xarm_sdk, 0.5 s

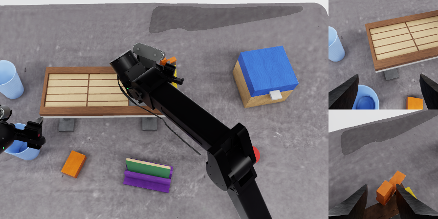R 520 -68 134, 76 -38 -53, -44 -90 0, 35. L 311 262 233, 73 -22 -64, -28 -96 0, 72. Camera -13 -14 928, 43 -6 -90, -6 -100 4
right.set_servo_cartesian([519.9, -68.2, 134.3, -179.8, -58.3, -26.5])
right.set_gripper_position(336)
left.set_servo_cartesian([310.8, 262.5, 232.5, -180.0, -50.0, -16.5])
left.set_gripper_position(694)

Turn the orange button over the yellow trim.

right.set_servo_cartesian([513.7, -85.7, 139.1, -180.1, -59.1, -27.2])
right.set_gripper_position(333)
left.set_servo_cartesian([310.9, 262.4, 232.7, -179.9, -50.1, -16.6])
